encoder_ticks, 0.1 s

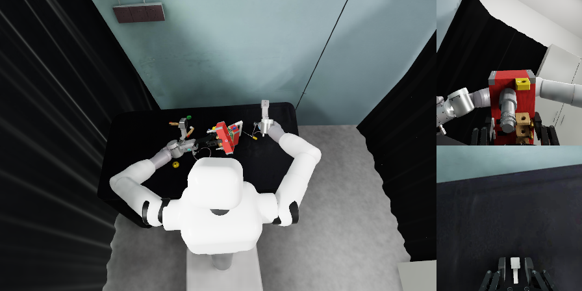R joints 78 33 -111 -57 119 16 -24, 653 -258 27, 61 -2 -80, -3 -100 1, 29. L joints -54 42 81 -82 -98 -9 -66, 396 -7 288, 2 -91 41, -87 18 45, 60. Camera -193 4 1278, 48 0 -88, 0 -100 0
2938,2425,786,1404,3406,2224,1780,29,1430,2522,2974,1114,931,1945,1301,60

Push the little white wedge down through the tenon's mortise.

2932,2412,783,1427,3403,2227,1792,30,1430,2522,2974,1114,931,1945,1301,19
